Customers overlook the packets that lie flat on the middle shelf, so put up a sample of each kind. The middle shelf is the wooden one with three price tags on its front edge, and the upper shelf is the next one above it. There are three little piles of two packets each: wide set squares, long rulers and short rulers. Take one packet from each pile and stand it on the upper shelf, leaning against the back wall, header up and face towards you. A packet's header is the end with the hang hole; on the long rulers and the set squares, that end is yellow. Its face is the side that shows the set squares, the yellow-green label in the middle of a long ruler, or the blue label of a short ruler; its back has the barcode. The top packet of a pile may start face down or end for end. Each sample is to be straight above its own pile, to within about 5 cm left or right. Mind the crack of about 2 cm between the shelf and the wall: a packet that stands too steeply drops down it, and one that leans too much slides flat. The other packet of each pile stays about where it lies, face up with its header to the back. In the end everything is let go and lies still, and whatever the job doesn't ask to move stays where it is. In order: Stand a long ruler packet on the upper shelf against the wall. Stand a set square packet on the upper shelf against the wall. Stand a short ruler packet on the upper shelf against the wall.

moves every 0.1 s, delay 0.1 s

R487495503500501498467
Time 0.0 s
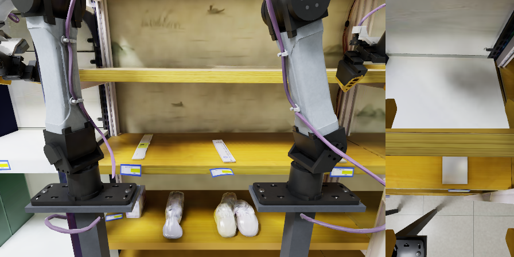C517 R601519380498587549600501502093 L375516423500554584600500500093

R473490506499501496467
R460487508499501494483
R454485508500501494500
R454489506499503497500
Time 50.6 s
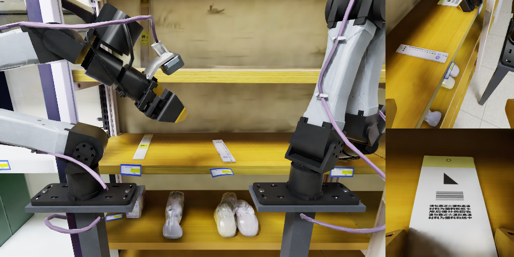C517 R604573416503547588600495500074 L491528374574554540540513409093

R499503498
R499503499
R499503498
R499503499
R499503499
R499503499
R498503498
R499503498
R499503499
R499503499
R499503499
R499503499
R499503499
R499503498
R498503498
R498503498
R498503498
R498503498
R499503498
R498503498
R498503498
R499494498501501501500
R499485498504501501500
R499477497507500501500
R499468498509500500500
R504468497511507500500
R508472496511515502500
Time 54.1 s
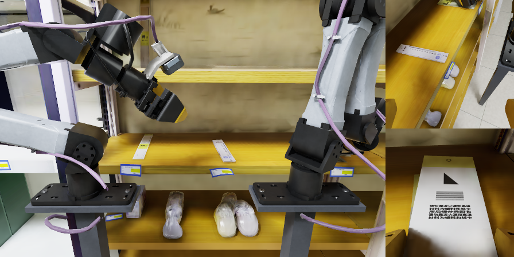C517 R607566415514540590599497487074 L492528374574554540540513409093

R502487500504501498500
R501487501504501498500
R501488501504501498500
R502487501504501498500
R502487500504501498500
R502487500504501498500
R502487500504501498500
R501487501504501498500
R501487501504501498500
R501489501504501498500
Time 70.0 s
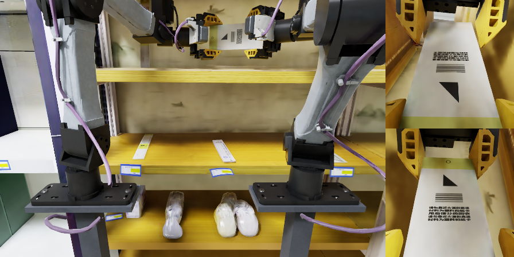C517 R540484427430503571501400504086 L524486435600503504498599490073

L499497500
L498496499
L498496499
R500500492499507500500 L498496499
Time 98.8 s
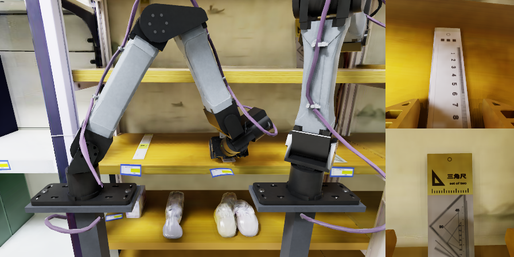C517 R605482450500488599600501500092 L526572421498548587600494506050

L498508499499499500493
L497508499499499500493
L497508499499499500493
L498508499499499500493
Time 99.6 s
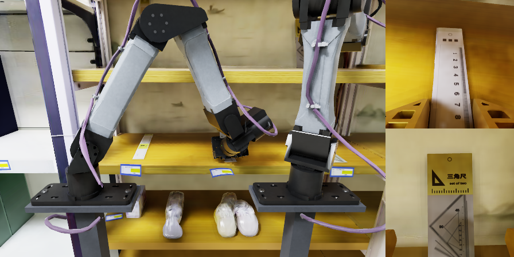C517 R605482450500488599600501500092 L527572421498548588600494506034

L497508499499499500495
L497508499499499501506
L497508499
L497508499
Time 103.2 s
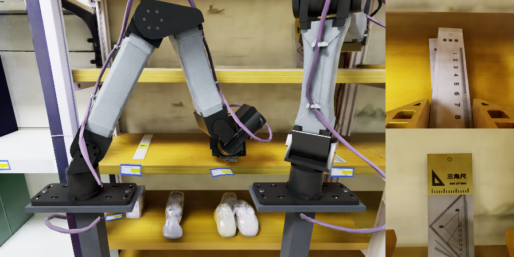C517 R605482450500488599600501500092 L527569421507542591600497494034

L507472501505501493500
L507472501505501493500
L507472501505501493500
L508472501505501493500
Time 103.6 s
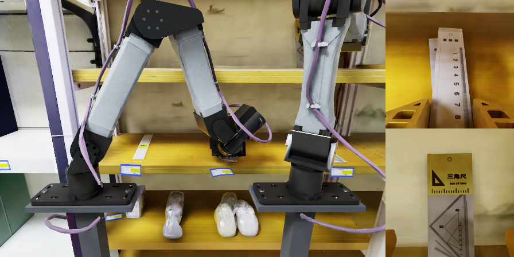C517 R605482450500488599600501500092 L527569421507542591600497493034

L508472501504501493500
L507472501504501493500
L507472501504500494500
L507473501504500494500
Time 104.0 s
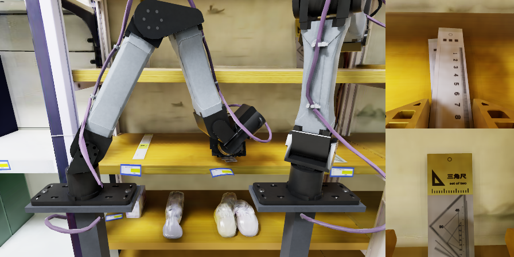C517 R605482450500488599600501500092 L527569421508541591600497493034

L507473501504500494500
L507473501504500494500
L507473501504500494500
L507473501504500494500
L507473501504500494500
L507473501504500494500
L506476501504500495500
L504483501503500497500
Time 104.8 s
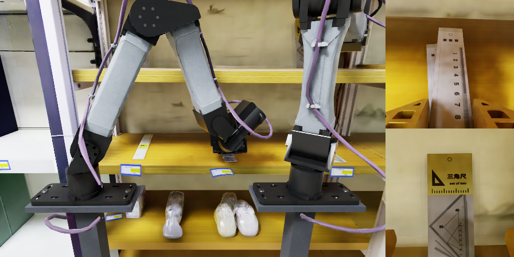C517 R605482450500488599600501500092 L528566421509540591600493493034

L501492501
L500495502
L500495502
L496491488504502500500
L491487475506505500500
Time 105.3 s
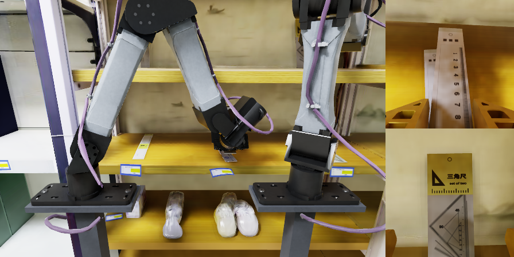C517 R605482450500488599600501500092 L529564420511539591599492492034

L488483463508508500507
L488480461510508499500
L489478463511507498500
L489478464511507498500
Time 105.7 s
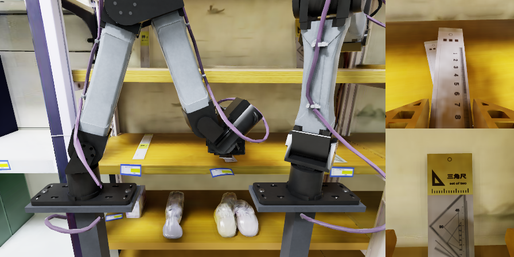C517 R605482450500488599600501500092 L526561407521536591598495480034

L489478464510507498500
L489478464510507498500
L491482476508504498500
L490482476509504499500
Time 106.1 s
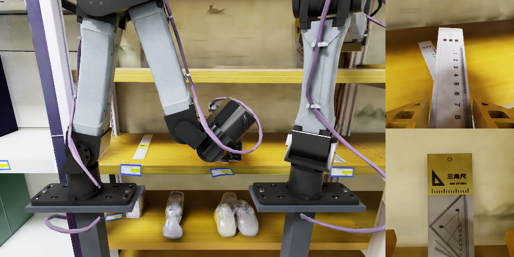C517 R605482450500488599600501500092 L524556393533529590594496467034

L490481473509505499500
L488479466510507499500
L491482475508505499500
L491476471510506499500
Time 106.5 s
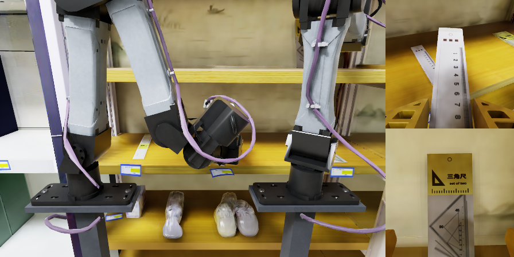C517 R605482450500488599600501500092 L523552382543523587590498456034

L491469462512509499500
L493456454513511499500
L496447455513509498500
L499440470512503499500
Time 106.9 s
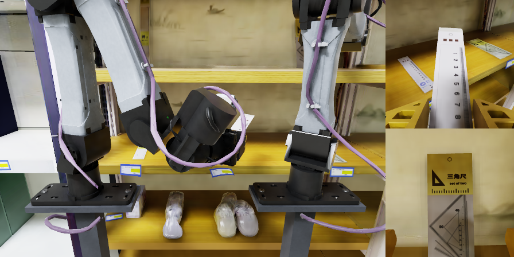C517 R605482450500488599600501500092 L522541367557514581582500442034

L503436479512499501500
L509432497509495502500
L511431511508492503500
L510436528507490504500
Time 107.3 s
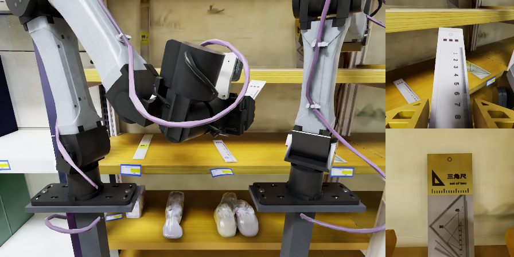C517 R605482450500488599600501500092 L524521360560505580580499440034

L509442540506488505500
L508449548505488505500
L509451550505490504500
L509456553504491504500
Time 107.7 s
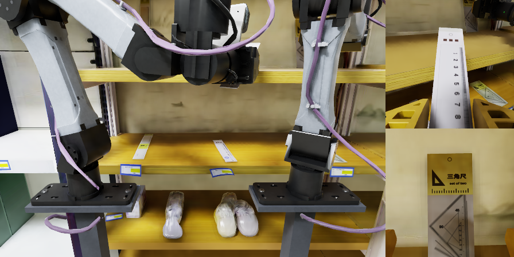C517 R605482450500488599600501500092 L526501373546501589589499454034

L509459554504492503500
L511466549504494503500
L513475543504495503500
L516484539503497505500
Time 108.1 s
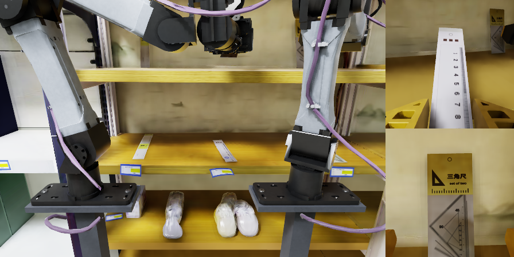C517 R605482450500488599600501500092 L525488392532498595595498468034

L517491527502499504500
L516492529502499503500
L517493534502498503500
L517493543502496503500
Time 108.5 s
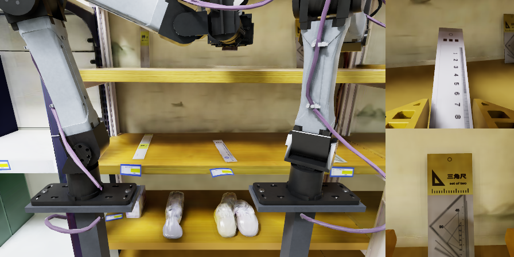C517 R605482450500488599600501500092 L526485402525497597597500475034

L516494533502498502500
L515493532502499501500
L514492535502498500500
L514490544503496500500
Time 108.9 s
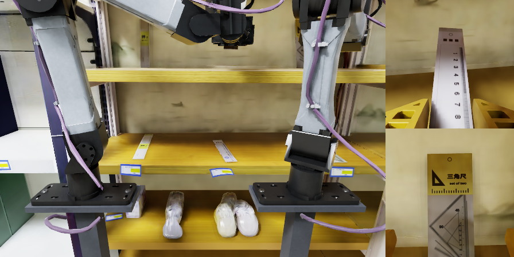C517 R605482450500488599600501500092 L528483414517497598599502483034

L513492534503498500500
L511491533503499500500
L509486536503499499500
L506482545504497498500
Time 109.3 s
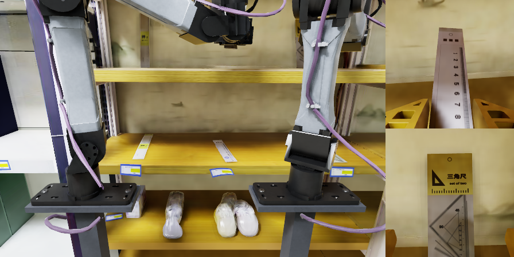C517 R605482450500488599600501500092 L528482425510496599599503490034

L507487535503499499500
L507491534503499501500
L507490536503500501500
L505489539503499501500
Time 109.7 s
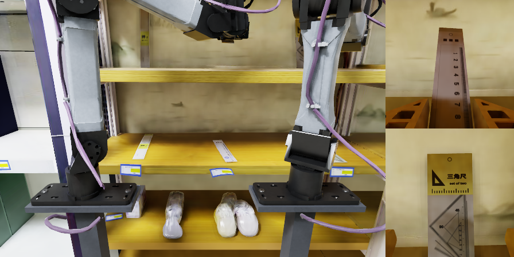C517 R605482450500488599600501500092 L526477436503494600600501497034

L504492539503500501500
L506496536502501502500
L510506538502503503500
L511515541501504503500
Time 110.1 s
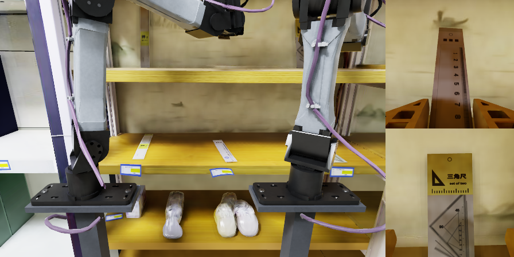C517 R605482450500488599600501500092 L524474447498491600600499502034

L512518537500504503500
L513515532501505501500
L513508526502505499500
L512506526502505498500
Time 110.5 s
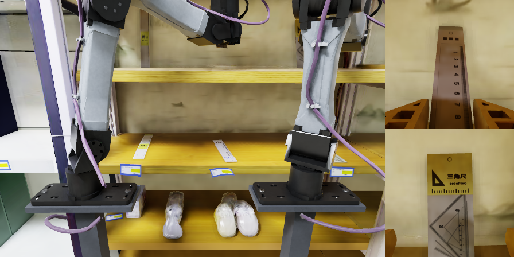C517 R605482450500488599600501500092 L525479455498493600600504503035

L509509530502504498500
L507510532502504498500
L505510533503504497500
L504508532503503497500
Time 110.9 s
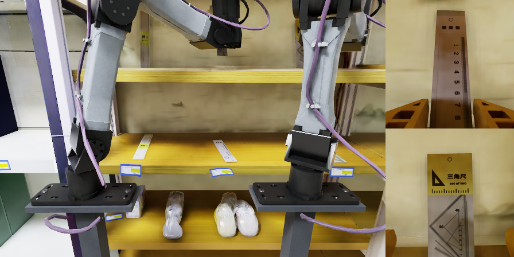C517 R605482450500488599600501500092 L526482460499493600600505501035

L504504526503503496500
L504503523503503496500
L504503521503503496500
L504505520503503496500
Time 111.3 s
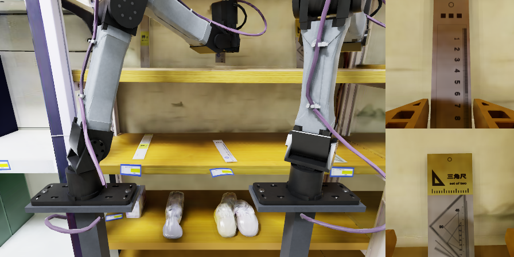C517 R605482450500488599600501500092 L526485465500493600600506501035

L504506520503502496500
L504507520503502496500
L504506518502502497500
L503507516502502497500
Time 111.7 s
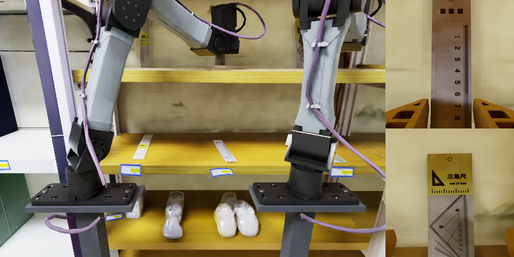C517 R605482450500488599600501500092 L526486467500492600600504500035

L503509514502502497500
L503509513502502497500
L503508513502502497500
L503508512501502498500
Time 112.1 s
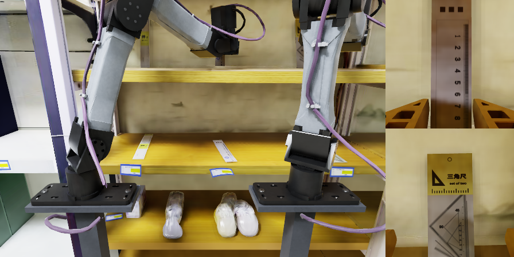C517 R605482450500488599600501500092 L527486468500492600600504500034

L503508512
L503508512
L503508512
L503508512
L502508511
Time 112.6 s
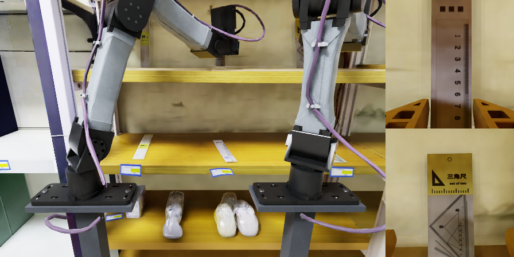C517 R605482450500488599600501500092 L527487469501491600600503499034

L501506508
L501503504
L501504503
L501504502
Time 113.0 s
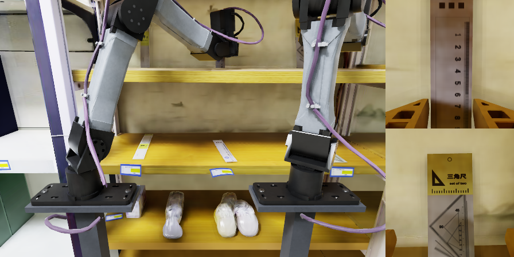C517 R605482450500488599600501500092 L527487471502490600600501498034

L501504502
L501504502
L501504502
L501504502
L501504502
L501504502
L501504502
L500504502
L500504501
L500504501
